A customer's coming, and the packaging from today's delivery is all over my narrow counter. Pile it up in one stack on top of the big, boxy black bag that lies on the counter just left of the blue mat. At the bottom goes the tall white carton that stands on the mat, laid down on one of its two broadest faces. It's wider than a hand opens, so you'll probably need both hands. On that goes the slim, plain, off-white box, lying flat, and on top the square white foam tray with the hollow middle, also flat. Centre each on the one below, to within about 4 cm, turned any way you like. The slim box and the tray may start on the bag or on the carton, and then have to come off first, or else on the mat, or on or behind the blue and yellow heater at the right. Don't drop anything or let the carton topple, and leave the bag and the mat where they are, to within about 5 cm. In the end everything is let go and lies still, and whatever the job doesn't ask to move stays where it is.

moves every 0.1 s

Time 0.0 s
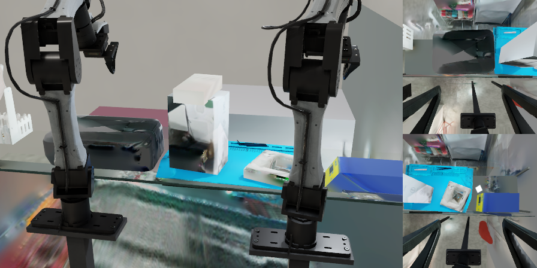C521 R573575523500590544599506489098 L432571547507588546598502482098

L506500501501500500500
L511500501502501500500
L525500503505502500500
L534498504507501500500
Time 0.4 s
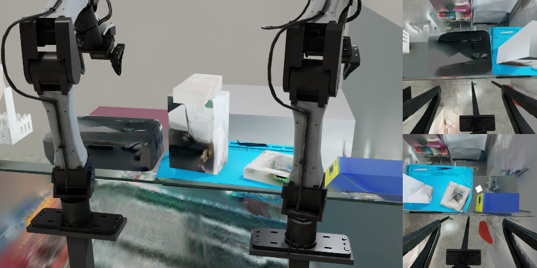C521 R573575523500590544599506489098 L439573548509588547597502478098

L526496501506499500500
L525494500507497500500
L529494502509498500500
L533495502509499499500
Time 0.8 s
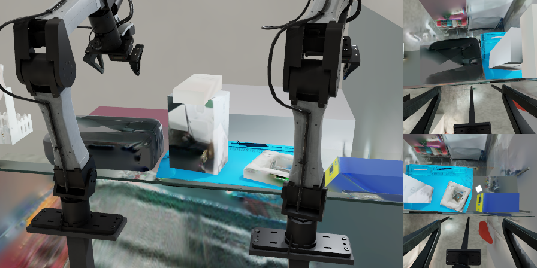C521 R573575523500590544599506489098 L451572549511584553596504474098

L533496502508498499500
L534495503509497499500
L532495504509497499500
L531497505508497498500
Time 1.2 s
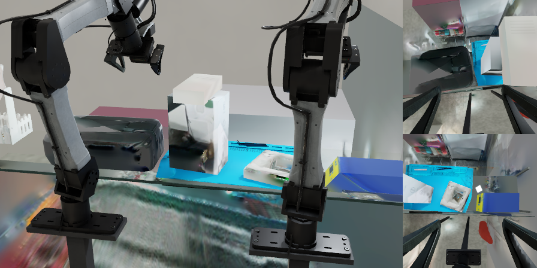C521 R573575523500590544599506489098 L464571550514579559596505471098

L533498506508497498500
L533500506507497499500
L534501507507498499500
L535501508507498498500
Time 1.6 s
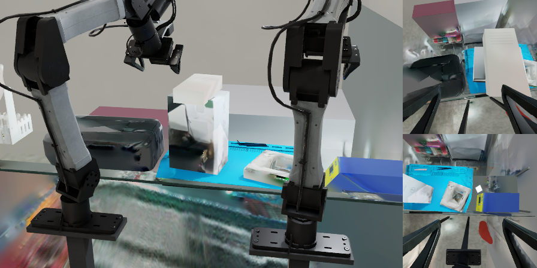C521 R573575523500590544599506489098 L478571551518574565595505469098

L533500507507498498500
L533502507507498498500
L531503507507498498500
L527503506506498499500
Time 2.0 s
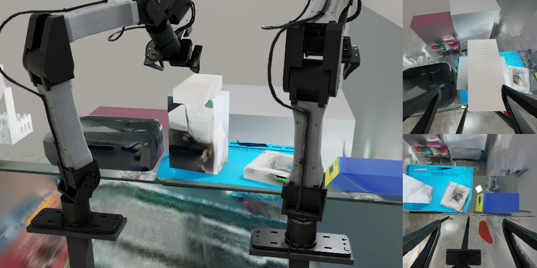C521 R573575523500590544599506489098 L490571553522568570594504467098

L519503504504498499500
L514504505503498499500
L512505505503498499500
L512507505503499500500
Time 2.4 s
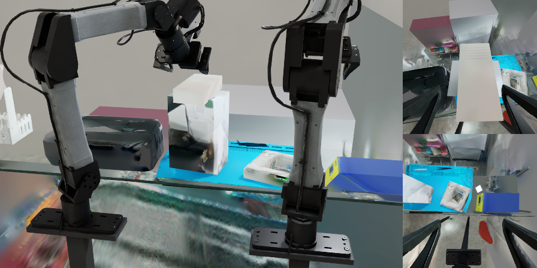C521 R573575523500590544599506489098 L495572554523565572594503467098

L510508503
L508506503502499500500
L506504503
L505505503
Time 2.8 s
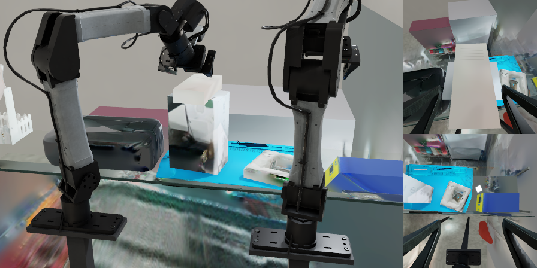C521 R573575523500590544599506489098 L498574554523564573594503467098

L504508503
L504509502
L503507502
L502504501
